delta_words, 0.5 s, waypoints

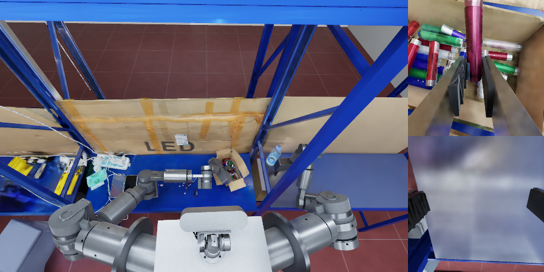R 535 1224 561, -1 100 -2, 100 1 7, 96. L 178 1233 570, 51 81 29, 51 0 -86, 14. Camera 1299, 1 82 57, 100 -1 0

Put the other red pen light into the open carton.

L down 17 near 1 tipaway 0 close 1
